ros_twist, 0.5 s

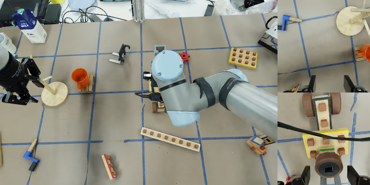R 537 -85 144, 38 -3 -93, 10 99 1, 63. L 417 322 309, 0 0 -100, 99 -17 0, 49. Camera 177 -20 802, 42 4 -91, -2 -100 -5

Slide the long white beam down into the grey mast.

right_twist: {linear: {x: -0.004, y: -0.005, z: 0.004}, angular: {x: 0.00, y: 0.00, z: 0.03}}
right_gripper: {position: 0.063}
left_twist: {linear: {x: 0.000, y: 0.000, z: 0.000}, angular: {x: 0.00, y: 0.00, z: 0.00}}
left_gripper: {position: 0.049}
